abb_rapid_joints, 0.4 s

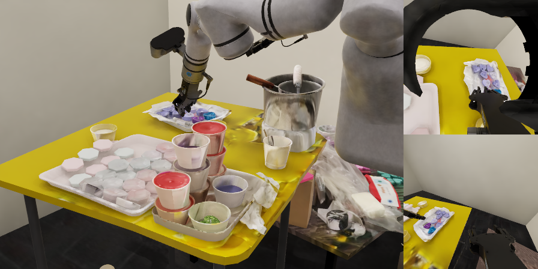R joints 23 83 -52 -56 -107 -71 124, 528 -429 154, 78 29 -55, 36 -93 2, 62. L joints -83 -109 117 40 122 56 -219, 532 -69 53, 43 -34 -84, -19 -94 28, 18. Camera -139 820 462, 52 -75 -40, -82 -57 0
T_ROB_R: MoveAbsJ [23.4,83.5,-51.7,-56.2,-107.2,-70.9,124.4], vmax, fine, tool0;
T_ROB_R: g_MoveTo 62.0;
T_ROB_L: MoveAbsJ [-83.0,-109.1,116.7,40.3,122.0,55.7,-219.3], vmax, fine, tool0;
T_ROB_L: g_MoveTo 18.3;

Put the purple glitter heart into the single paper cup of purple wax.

T_ROB_L: MoveAbsJ [-82.7,-108.4,117.1,42.2,122.6,56.7,-220.3], vmax, fine, tool0;
T_ROB_L: g_MoveTo 20.6;
